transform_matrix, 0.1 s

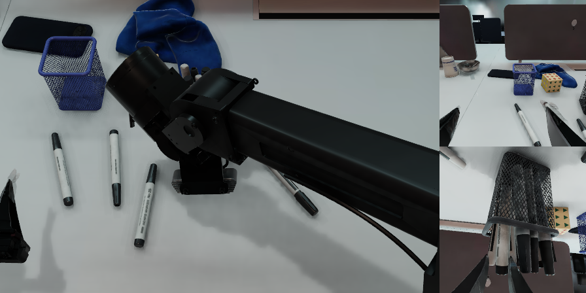R 391 19 136, 71 -8 -70, 3 100 -9, 22. L 247 291 159, 100 -3 -1, -3 -100 1, 88. Camera -24 -16 687, 53 3 -85, 1 -100 -2
right matrix: -0.706 0.029 0.707 0.391 -0.042 0.996 -0.082 0.019 -0.707 -0.088 -0.702 0.136; gripper: 0.022
left matrix: 0.014 -0.026 1.000 0.247 0.009 -1.000 -0.026 0.291 1.000 0.009 -0.013 0.159; gripper: 0.088

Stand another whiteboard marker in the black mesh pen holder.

right matrix: -0.706 0.029 0.707 0.391 -0.042 0.996 -0.083 0.019 -0.707 -0.088 -0.702 0.136; gripper: 0.028
left matrix: 0.013 -0.027 1.000 0.247 0.008 -1.000 -0.027 0.291 1.000 0.008 -0.013 0.159
